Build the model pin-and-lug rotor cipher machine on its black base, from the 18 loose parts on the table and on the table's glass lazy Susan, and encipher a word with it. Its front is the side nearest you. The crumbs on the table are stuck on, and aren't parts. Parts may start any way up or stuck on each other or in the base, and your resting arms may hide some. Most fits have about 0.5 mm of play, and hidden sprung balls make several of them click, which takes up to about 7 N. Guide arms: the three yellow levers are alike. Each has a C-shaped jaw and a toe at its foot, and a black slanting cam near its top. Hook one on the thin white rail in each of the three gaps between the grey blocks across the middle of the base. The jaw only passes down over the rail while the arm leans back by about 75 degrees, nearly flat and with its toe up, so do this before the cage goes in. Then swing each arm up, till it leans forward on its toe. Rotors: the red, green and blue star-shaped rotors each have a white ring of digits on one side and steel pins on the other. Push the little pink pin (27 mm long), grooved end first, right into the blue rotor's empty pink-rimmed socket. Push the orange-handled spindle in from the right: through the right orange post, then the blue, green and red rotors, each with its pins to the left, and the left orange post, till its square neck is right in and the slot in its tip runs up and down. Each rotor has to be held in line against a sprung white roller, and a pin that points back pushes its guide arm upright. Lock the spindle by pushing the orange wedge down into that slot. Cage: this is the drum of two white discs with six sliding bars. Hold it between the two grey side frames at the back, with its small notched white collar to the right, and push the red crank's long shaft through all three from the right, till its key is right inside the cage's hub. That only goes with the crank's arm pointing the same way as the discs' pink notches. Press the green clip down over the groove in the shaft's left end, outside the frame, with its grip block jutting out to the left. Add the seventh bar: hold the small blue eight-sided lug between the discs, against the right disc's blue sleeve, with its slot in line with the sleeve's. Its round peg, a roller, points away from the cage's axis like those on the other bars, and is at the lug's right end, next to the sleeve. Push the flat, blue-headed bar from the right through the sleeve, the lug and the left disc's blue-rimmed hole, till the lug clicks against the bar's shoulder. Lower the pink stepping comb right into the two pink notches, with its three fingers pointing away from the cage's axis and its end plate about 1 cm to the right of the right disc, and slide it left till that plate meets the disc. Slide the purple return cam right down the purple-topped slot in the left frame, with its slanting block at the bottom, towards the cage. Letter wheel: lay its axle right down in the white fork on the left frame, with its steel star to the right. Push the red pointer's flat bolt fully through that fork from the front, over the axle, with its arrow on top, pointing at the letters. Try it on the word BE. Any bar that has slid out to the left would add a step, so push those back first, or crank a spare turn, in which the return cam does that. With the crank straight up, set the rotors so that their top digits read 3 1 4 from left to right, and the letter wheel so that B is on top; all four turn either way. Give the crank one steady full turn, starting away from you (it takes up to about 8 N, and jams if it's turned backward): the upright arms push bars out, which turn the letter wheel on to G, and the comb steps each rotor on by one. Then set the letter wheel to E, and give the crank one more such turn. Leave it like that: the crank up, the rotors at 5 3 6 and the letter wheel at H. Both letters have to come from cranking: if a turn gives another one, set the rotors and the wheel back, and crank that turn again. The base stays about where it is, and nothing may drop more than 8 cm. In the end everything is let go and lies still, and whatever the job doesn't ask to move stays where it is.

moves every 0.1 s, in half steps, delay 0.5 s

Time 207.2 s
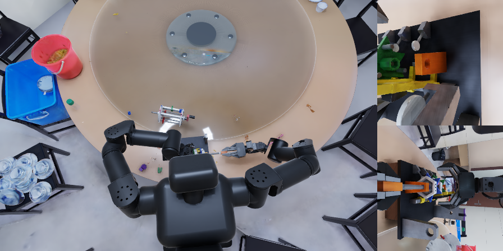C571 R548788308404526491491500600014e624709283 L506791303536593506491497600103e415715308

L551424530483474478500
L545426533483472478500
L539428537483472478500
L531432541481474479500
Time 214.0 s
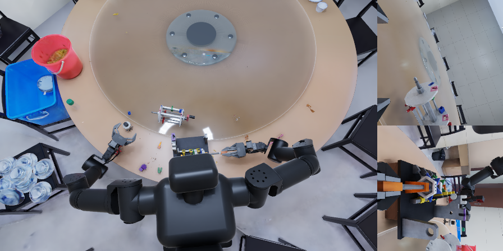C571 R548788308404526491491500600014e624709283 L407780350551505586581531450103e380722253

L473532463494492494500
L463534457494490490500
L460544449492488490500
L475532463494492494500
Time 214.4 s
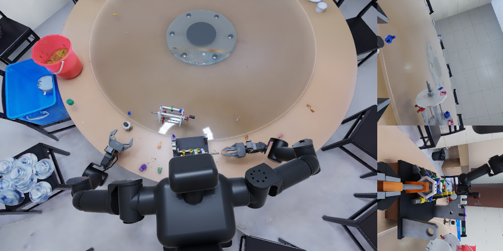C571 R548788308404526491491500600014e624709283 L399787344545506589586523455103e382726250

L477530461494492494500
L465530455496488492500
L464536449494488492500
L475526463496490494500
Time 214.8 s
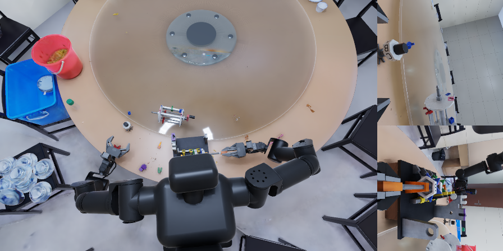C571 R548788308404526491491500600014e624709283 L392794336538507592591515462103e385730247

L477520471496492496500
L479520475496492496500
L481518477498492496500e515514476
L485514480498494496500e515514478
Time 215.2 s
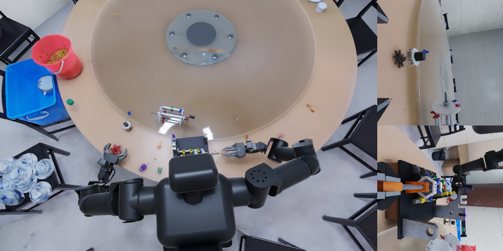C571 R548788308404526491491500600014e624709283 L385801328531509595595508469103e388735243

L481510483498494498500
L486506486500496500500
L492506490500498500500
L492506490500498498500
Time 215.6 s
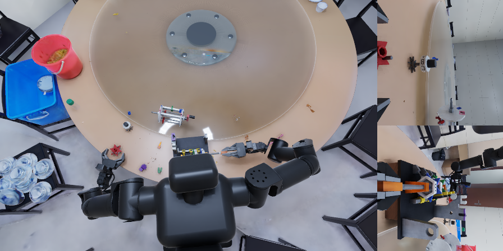C571 R548788308404526491491500600014e624709283 L381805322525511596597503475103e390737240

L492504492
L494506492498498500500
L492506492498496500500
L494502494
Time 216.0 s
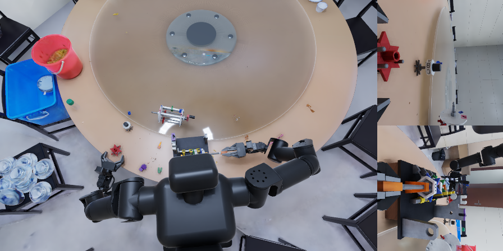C571 R548788308404526491491500600014e624709283 L378808319521511597598501478103e393740237

hold
hold
hold
hold
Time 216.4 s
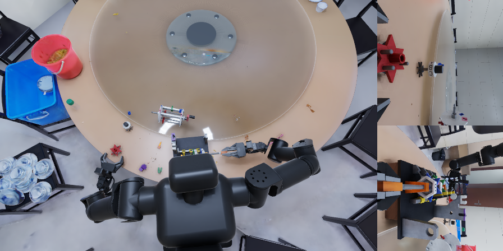C571 R548788308404526491491500600014e624709283 L377809317520512597598500480103e394741236

L500500514500502500500
L503502526
L503500530502504500500
L505502524
L501500520
L500500512
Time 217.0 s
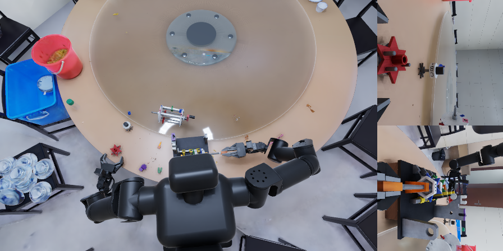C571 R548788308404526491491500600014e624709283 L377810317519512597598500481103e394741236

L502500508
L504502510
L504502514
L506502514
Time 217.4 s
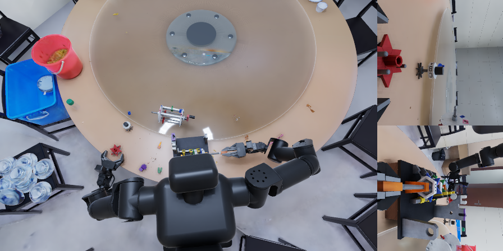C571 R548788308404526491491500600014e624709283 L377810321521512597598499479103e395742239

L506502512
L504502506
L504502502
hold
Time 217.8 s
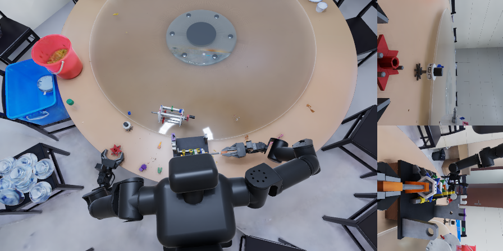C571 R548788308404526491491500600014e624709283 L377810324520511597598500479103e396743240

hold
hold
hold
hold
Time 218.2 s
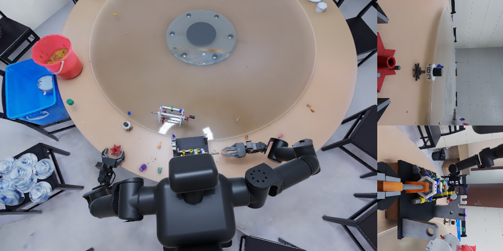C571 R548788308404526491491500600014e624709283 L377810325521511597598500479103e396743241

hold
L500500500500500500460
L500500500500500500460
L500500500500500500460
L500500500500500500460
L500500500500500500460
L500500500500500500460
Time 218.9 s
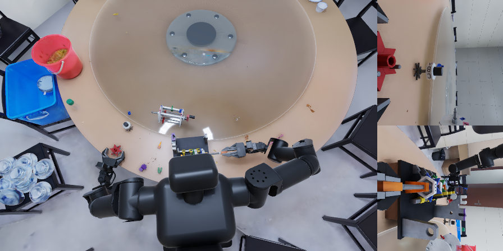C571 R548788308404526491491500600014e624709283 L378810325521511597598500479098e396743241

hold
hold
hold
hold
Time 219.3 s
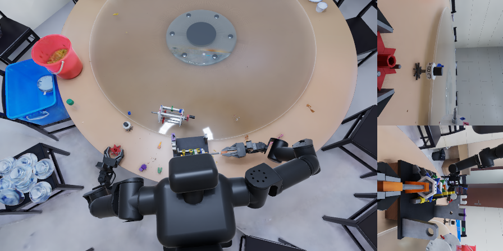C571 R548788308404526491491500600014e624709283 L378810325521511597598500479083e395742241

L500480500
L500458500
L522436499508512510490
L550428501514520516490
L562436504519522517490
L566442508521524519490
L566450508521526521490
L560450510521526523490
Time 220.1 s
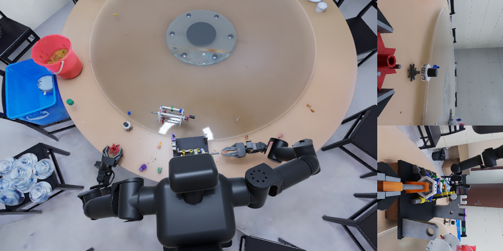C571 R548788308404526491491500600014e624709283 L378804326522510597598502478083e390737240

L558452512523524521490e492490504
L556450512525522521490e494490500
L554454512523520519490
L554454512523522519490
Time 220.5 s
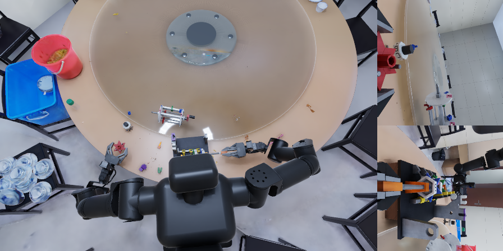C571 R548788308404526491491500600014e624709283 L393792326537502593591519463083e386732241

L530468509514514512490
L530470509514514512490
L552468506519522519490
L558456512525524519490
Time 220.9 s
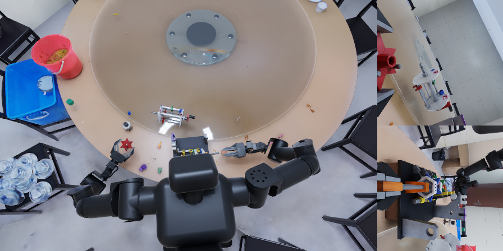C571 R548788308404526491491500600014e624709283 L407783328555496584578540451083e384730243

L556456510525524519490
L554460508523524519490
L554460508525526519490
L556464506525526519490
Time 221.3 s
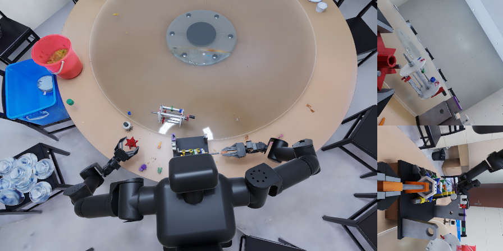C571 R548788308404526491491500600014e624709283 L417778328567495574564554446083e383728244

L556464506523526519490
L554466504523526519490
L552466504525526519490
L552468504525526519490
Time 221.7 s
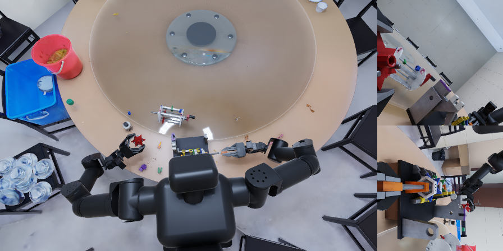C571 R548788308404526491491500600014e624709283 L430771329581495559544571445083e381725246

L552470502525526519490
L550472501523526519490
L550472501523526519490
L548472499525526517490
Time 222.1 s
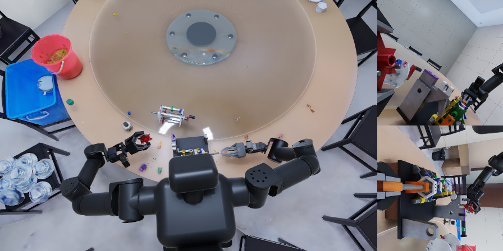C571 R548788308404526491491500600014e624709283 L442766329591500541522584451083e381724250

L550474497525528517490
L546478497523528519490
L546478495523528519490
L544482491523528517490e505490540
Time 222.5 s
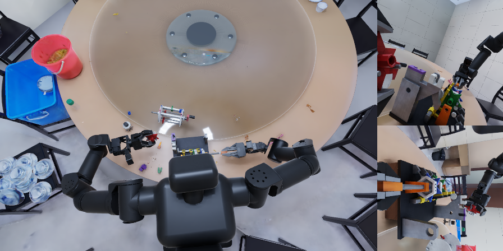C571 R548788308404526491491500600014e624709283 L452762328597510524500593463083e381724255

L544482491525528517490e505488542
L542484489525528519490
L540486489523528517490
L538488487523528517490
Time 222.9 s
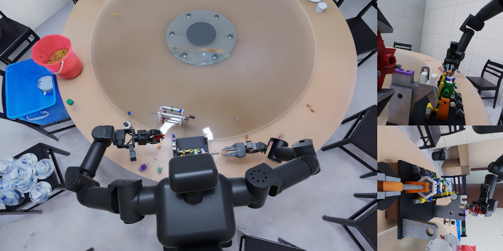C571 R548788308404526491491500600014e624709283 L462758327597522507480596480083e383724261

L538490487523528519490
L536490485523528517490e509478544
L534492485525528517490e509474544
L530494485525528519490
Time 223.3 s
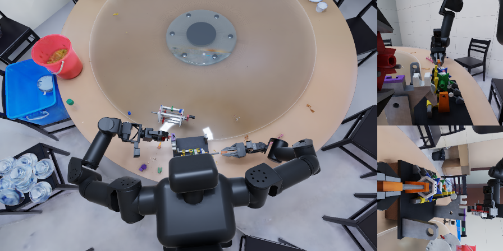C571 R548788308404526491491500600014e624709283 L470756325593536492465593502083e385723270

L529496481523528519490
L527500481523528517490
L527500479525528517490
L525502479525528519490e513464540
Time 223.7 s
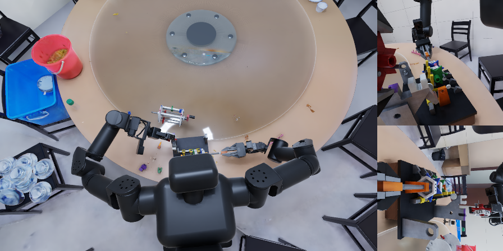C571 R548788308404526491491500600014e624709283 L478755322585550482455586524083e388721279

L523502477523528519490e513458542
L517504479525528519490
L519506477525528517490
L517510475525526517490
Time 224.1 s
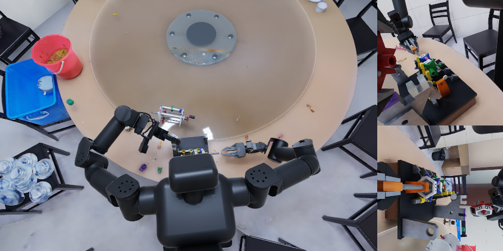C571 R548788308404526491491500600014e624709283 L483756318572565476450573547083e392718287

L515512474525526519490e521458535
L513514472523528519490e521452537
L509516474525528519490
L509518474525526519490
